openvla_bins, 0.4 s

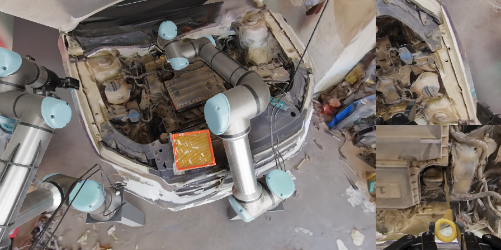R -147 -394 1142, -21 0 98, -92 34 -20, 34. L -490 -149 819, -5 4 100, -99 9 -5, 87. Camera 1046, 0 -51 -86

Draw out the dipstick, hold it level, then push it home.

128 154 172 128 128 128 1 128 128 128 128 128 128 255
